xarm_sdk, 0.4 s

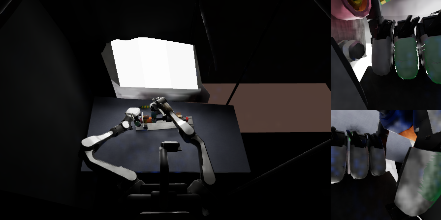R 508 100 94, -52 45 -73, -83 -6 56, 42, tips 29 107 71, 31 39 76, 19 75 5, 35 73 -7, 50 72 -24. L 495 199 88, 8 -74 -66, 99 10 1, 42, tips 39 -112 66, 38 -45 70, 19 -76 8, 34 -74 -5, 46 -74 -24. Camera -182 24 1294, 54 -1 -84, 0 -100 1
right.set_servo_cartesian([507.8, 99.5, 94.4, 142.6, 23.7, -103.1])
right.set_gripper_position(372)
right.move_thumb(28.7, 107.2, 71.2)
right.move_index(31.4, 39.4, 76.1)
right.move_middle(19.2, 75.3, 4.9)
right.move_ring(35.2, 73.0, -7.3)
right.move_little(49.7, 72.1, -24.0)
left.set_servo_cartesian([494.5, 199.1, 87.8, 179.4, 48.4, 95.5])
left.set_gripper_position(374)
left.move_thumb(38.7, -112.0, 66.3)
left.move_index(38.4, -44.7, 70.1)
left.move_middle(19.1, -75.9, 8.0)
left.move_ring(34.1, -73.5, -5.4)
left.move_little(45.9, -73.8, -24.0)

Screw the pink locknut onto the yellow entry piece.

right.set_servo_cartesian([507.8, 99.4, 94.4, 142.6, 23.7, -103.1])
right.set_gripper_position(267)
right.move_thumb(28.6, 107.8, 71.3)
right.move_index(31.4, 39.3, 76.1)
right.move_ring(35.3, 73.0, -7.2)
left.set_servo_cartesian([495.7, 198.1, 90.2, 179.6, 48.6, 95.4])
left.set_gripper_position(208)
left.move_thumb(39.0, -108.1, 66.0)
left.move_index(38.2, -48.1, 69.5)
left.move_little(45.8, -73.7, -24.1)
